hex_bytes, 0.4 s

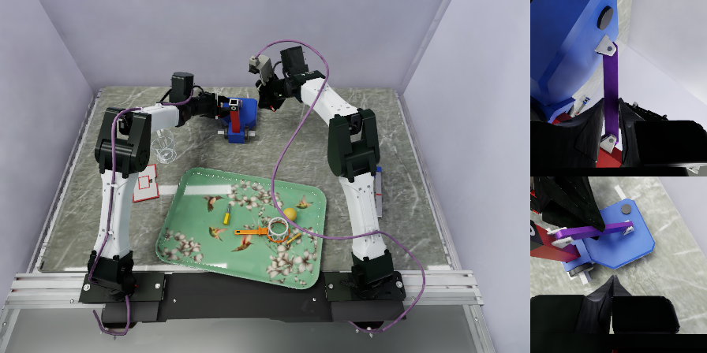R -5 762 746, -71 59 38, 47 -1 88, 0. L -89 783 760, 73 43 53, 4 -80 59, 18. Camera 878, 1 85 53, 100 -1 0

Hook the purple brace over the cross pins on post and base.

800800800800800800FFF7F98027FF7E78007EF9FC
